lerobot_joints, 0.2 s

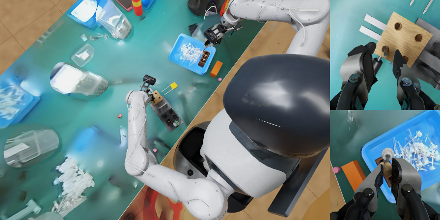R joints 56 -22 -82 -82 -47 -55 -19, 387 -405 228, 15 57 -81, 97 -25 0, 10. L joints 22 -74 -7 -61 34 -28 -45, 484 10 90, 11 -41 -91, -97 -26 0, 21. Camera 215 203 1179, 12 -16 -98, -77 -63 1
{"right_j1.pos": 55.5, "right_j2.pos": -21.8, "right_j3.pos": -82.5, "right_j4.pos": -82.5, "right_j5.pos": -46.8, "right_j6.pos": -55.0, "right_j7.pos": -18.8, "right_grip.pos": 8, "left_j1.pos": 21.6, "left_j2.pos": -73.8, "left_j3.pos": -6.8, "left_j4.pos": -60.5, "left_j5.pos": 34.3, "left_j6.pos": -28.4, "left_j7.pos": -44.8, "left_grip.pos": 17}

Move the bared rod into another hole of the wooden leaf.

{"right_j1.pos": 49.4, "right_j2.pos": -26.3, "right_j3.pos": -83.5, "right_j4.pos": -79.3, "right_j5.pos": -43.1, "right_j6.pos": -50.2, "right_j7.pos": -12.3, "right_grip.pos": 0, "left_j1.pos": 22.1, "left_j2.pos": -73.9, "left_j3.pos": -7.6, "left_j4.pos": -60.5, "left_j5.pos": 34.6, "left_j6.pos": -28.6, "left_j7.pos": -45.0, "left_grip.pos": 16}
